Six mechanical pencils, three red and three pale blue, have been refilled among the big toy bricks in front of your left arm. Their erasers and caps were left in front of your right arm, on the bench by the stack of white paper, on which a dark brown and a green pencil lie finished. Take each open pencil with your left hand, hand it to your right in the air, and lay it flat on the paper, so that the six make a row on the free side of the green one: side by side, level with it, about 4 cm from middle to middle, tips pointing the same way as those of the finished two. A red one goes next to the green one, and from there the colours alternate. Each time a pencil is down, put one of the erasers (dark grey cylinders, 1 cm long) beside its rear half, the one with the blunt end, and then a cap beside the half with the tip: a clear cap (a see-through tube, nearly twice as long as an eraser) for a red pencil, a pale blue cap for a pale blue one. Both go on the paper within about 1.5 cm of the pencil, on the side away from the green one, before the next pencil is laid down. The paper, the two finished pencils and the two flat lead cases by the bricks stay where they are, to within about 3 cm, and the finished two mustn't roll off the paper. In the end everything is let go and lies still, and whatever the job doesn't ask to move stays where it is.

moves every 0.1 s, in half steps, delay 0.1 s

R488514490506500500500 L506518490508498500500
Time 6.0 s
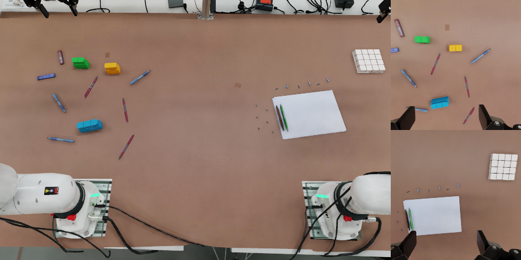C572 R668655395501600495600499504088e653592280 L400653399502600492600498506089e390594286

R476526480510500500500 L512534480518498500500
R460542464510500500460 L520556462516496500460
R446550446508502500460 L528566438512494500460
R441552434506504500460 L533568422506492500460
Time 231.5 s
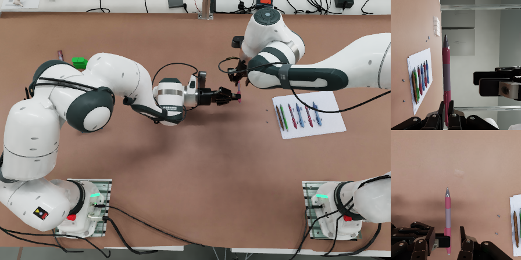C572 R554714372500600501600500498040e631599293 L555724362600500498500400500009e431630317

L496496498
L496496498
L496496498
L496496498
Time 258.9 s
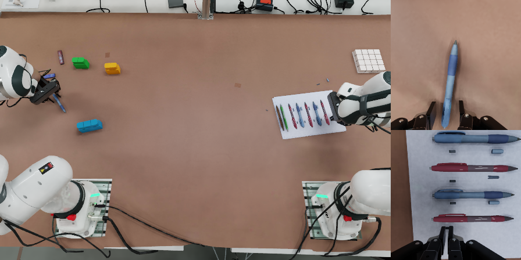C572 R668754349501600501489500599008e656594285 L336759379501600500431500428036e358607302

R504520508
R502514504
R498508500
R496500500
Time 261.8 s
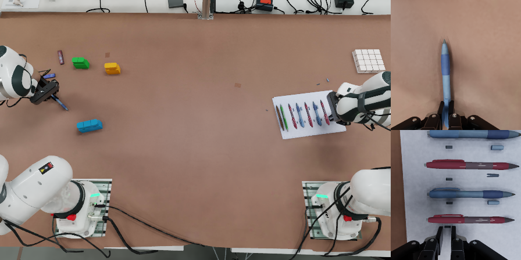C572 R668757350500600500488500599015e657595289 L336759379501600500431500428010e358607302

L500500500500500500490
L500500500500500500490
hold
R500502504
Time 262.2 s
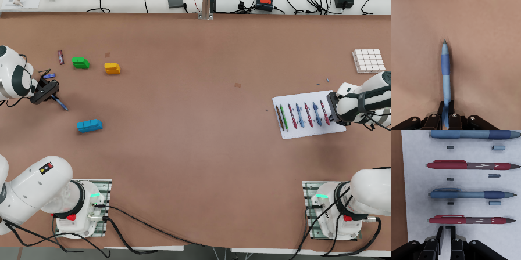C572 R668757350500600499488501599015e657595289 L336759379501600500431500428010e358607302

R500500504
R500500504
R500482504 L500478500
R500462502500504500500 L500456500
R498456518502520500522 L500428500
R496452532502534498522 L500400498
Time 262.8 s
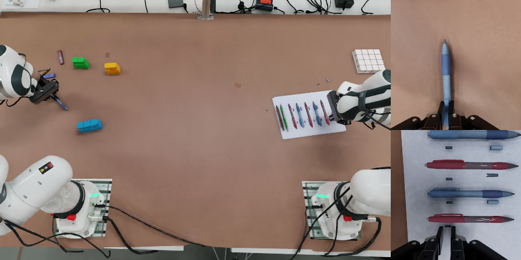C572 R668756351500600499489501599015e656595288 L336758379501600500431500428010e358607301

R492462548502546498521 L502382494500496500490
R488476558502550500507 L504374490502494500490
R487490566500550500500 L512374488502486500490
R487500568500550500500 L518380486502480500490
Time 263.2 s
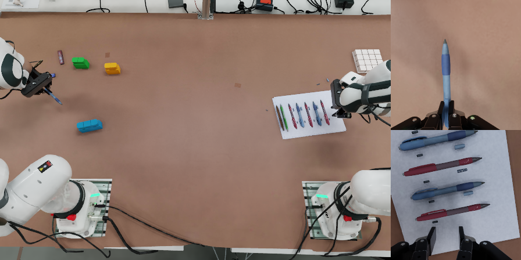C572 R668750357500600500513500599037e655594285 L335745381500600499433499425010e363602295

R489510570498550500500 L532388482502474498490
R491518572498552500500 L544394480502470498490
R493524574498552500500 L564406479502468494490
R493524576498552500500 L580418477500468490490
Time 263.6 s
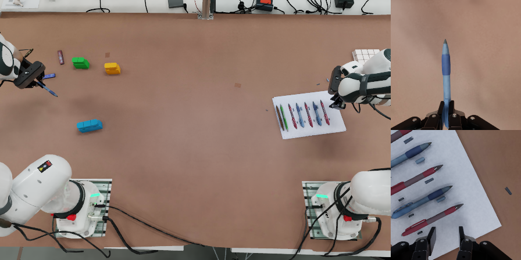C572 R666747367500600501539499592037e655595288 L338730381500600499443499418010e372596288

R493524576498552500500 L594436477500468486490
R493524576498552500500 L604450477500468482490
R493522576498552500500 L610468479500468478490
R493522578498552500500 L612480479500468478490
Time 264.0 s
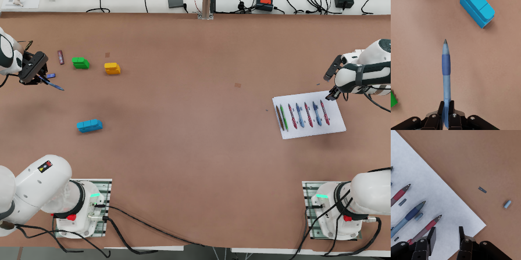C572 R665748377500600501563499578037e655597295 L350721379507600498456501410010e379593283

R491522578498552500500 L610488479498468478490
R491524578498552502500 L610490479498466478490
R489528578498552502500 L610490481498466478490
R489532576498552502500 L608488481498468478490
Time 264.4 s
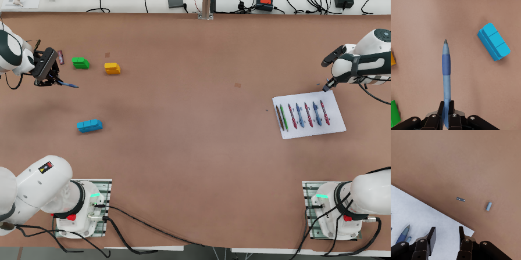C572 R664747387500600501581499558037e654601301 L365721377519598497471503404010e383593281

R492530558498538502500 L578486483498476484490
R494542542498532502500 L570486483498478486490
R496548528498528502500 L564486485498480488490
R498546518498522500500 L554486488500482490490
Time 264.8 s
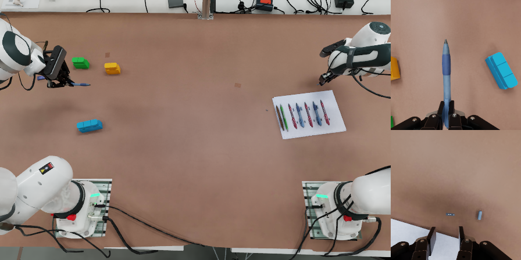C572 R663749394500600500592500540037e653604306 L376722376527596497483502402010e385592281

R498544514500514500500 L554486488500484490490
R496540514500506500500 L550484488502486490490
R496536514 L544484488502486492490
R498532514 L540484488502488492490
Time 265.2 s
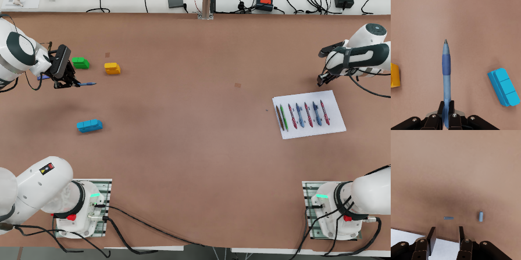C572 R663753394500600498594500534037e653606309 L383722376532595497489500401010e385592281

R498530514 L536484488502488494490
R498530514 L532484490502490494490
R498530514 L530484490502490496490
R498530514 L528484490502490496490
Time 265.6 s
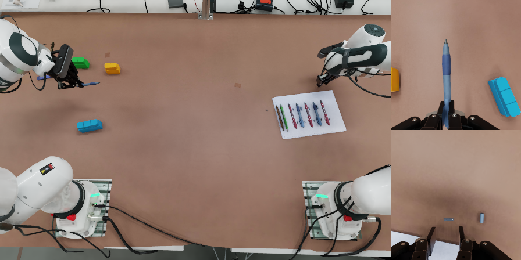C572 R663754394500600498594500534037e653607310 L386722375534594497492499400010e386592280

R498528514 L524484490504492496490
R498526514 L520484490504494496490
R498526514 L516484492504494498490
R498524512 L514484492504496498490
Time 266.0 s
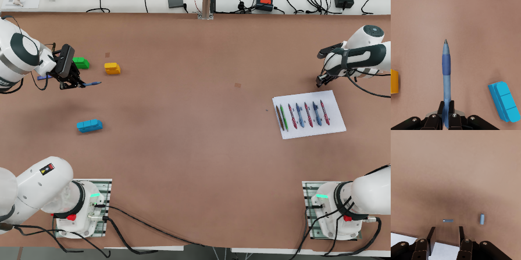C572 R663755395500600498594500534037e652608311 L388722375535593496494498400010e386592280

R498522510 L514482492506496498490
R498518506 L514482492506496498490
R500510504 L510484492
L504488492
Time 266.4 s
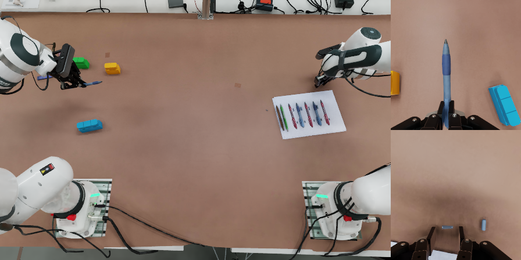C572 R663759396500600499594500533037e652610313 L389721375536593498496499400010e387592279

R502498500 L500494496
hold
R500498498 L496504502
L496506504
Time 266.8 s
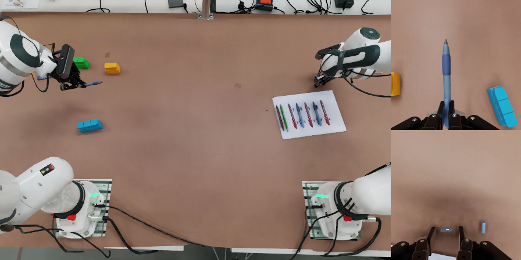C572 R663759396500600499594500533037e652610314 L390720373536593499496501400010e390591276

L498506506
L502504506
L504504508
L504504506
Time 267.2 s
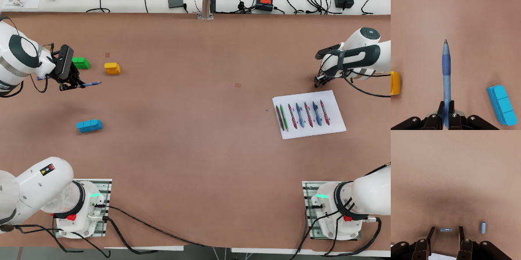C572 R663759396500600499594500533037e652610314 L389720373536593500496501400010e390591276

L502504506
L500504506
L500504506
L500504508
L500502508
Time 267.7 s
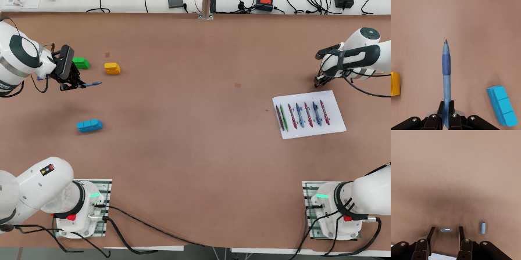C572 R663759396500600499594500534037e652610314 L390720373536593499496501400010e390591276

L500500506
L500498506
hold
hold
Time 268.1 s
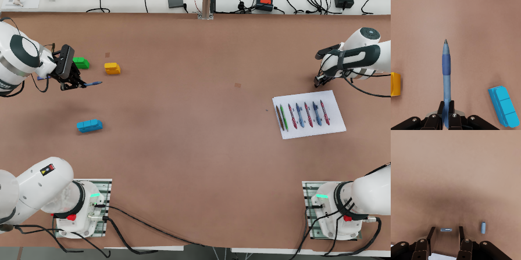C572 R663759396500600499594500534037e652610314 L390720374536593500496501400010e389591277

hold
hold
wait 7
R500498498502500500462
R500498498502500500462
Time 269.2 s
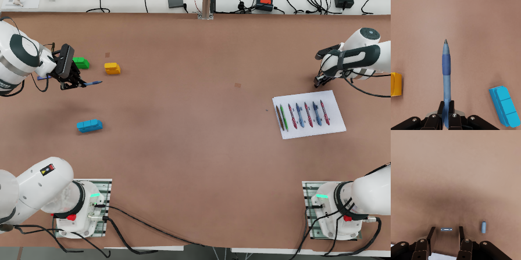C572 R663759396500600499594500534037e652610314 L390720374536593500496501400010e389591277

R500498500502500500464
R498498498500500500482
R498500500500500500483
R498500502500500500483
